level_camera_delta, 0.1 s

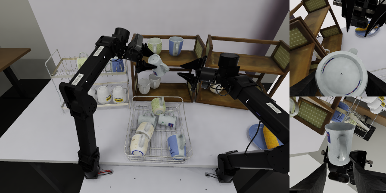R 160 354 596, -85 12 51, -41 46 -79, 38. L 45 340 646, 94 33 3, -11 38 -92, 61. Camera 704, 0 65 76, 100 0 0

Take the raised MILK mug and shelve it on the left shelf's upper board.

R489504496503506501501 L500500500500500500459
